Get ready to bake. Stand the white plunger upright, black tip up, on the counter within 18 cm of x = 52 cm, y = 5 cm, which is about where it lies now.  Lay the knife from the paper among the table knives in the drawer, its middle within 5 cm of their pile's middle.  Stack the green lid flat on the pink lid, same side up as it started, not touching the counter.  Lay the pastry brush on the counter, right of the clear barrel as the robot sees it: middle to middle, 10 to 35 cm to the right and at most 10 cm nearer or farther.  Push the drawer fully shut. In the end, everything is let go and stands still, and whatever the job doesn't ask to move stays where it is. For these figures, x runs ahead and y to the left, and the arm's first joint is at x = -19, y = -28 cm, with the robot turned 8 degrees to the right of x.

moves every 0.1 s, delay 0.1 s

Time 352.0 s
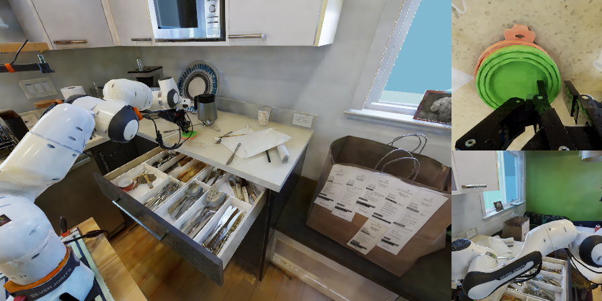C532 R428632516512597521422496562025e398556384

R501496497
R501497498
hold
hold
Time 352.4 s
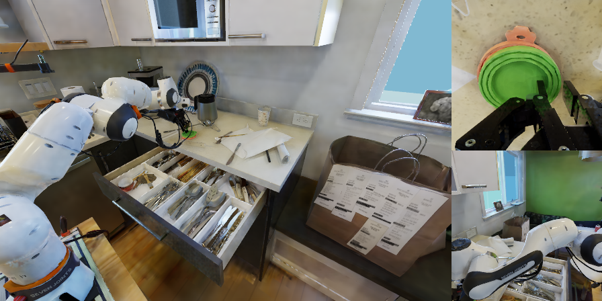C532 R428631515513597521422497563025e398554384

hold
hold
hold
hold
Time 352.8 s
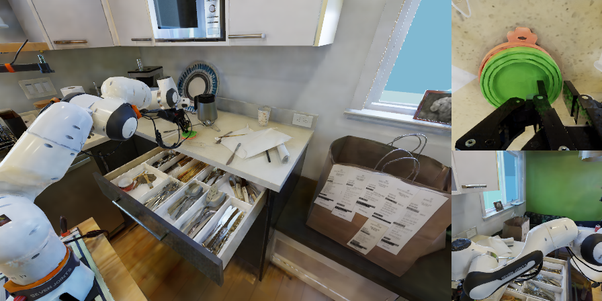C532 R429631515514597521422497563025e398553383

hold
R499491500
R498482499
R492473496501500499525
R486466492502500498525
R471470485507501493522
R471480484507501494513
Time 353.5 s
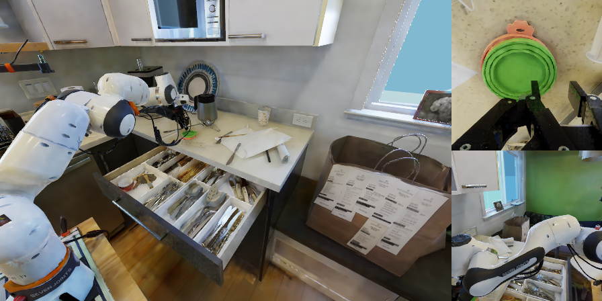C532 R427623516516596525422497563047e397548381

R460487476510502490500
R449491466514503485500
R436491458518504480500
R430492453518504479500
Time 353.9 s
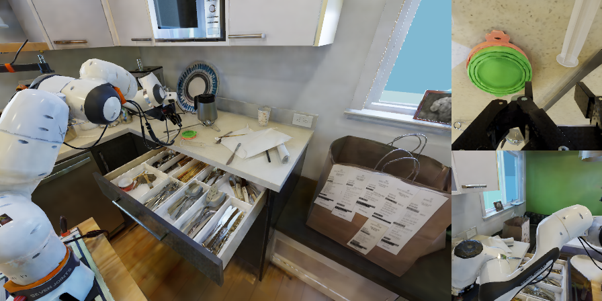C532 R414620513530587539423498564050e390535374

R431490450517504482500
R449489457514504487500
R465488467511503491500
R483490479507502495500
